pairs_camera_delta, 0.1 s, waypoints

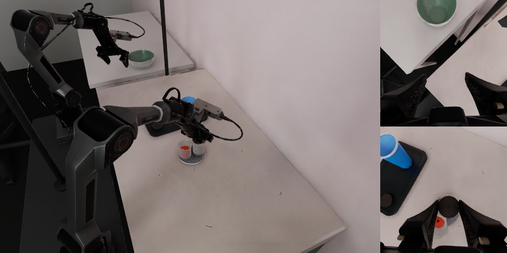R 30 38 861, 29 38 88, 79 42 -44, 44. L -342 -300 1131, 9 49 87, 95 21 -22, 94. Camera 702, 0 -73 -69

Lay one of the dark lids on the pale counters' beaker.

R: position x=+0 y=+4 z=+2 rotation rx=-0.2 ry=+0.0 rz=+0.0 grip=-14 | L: position x=+0 y=+0 z=+0 rotation rx=+0.2 ry=+0.4 rz=+0.1 grip=+1
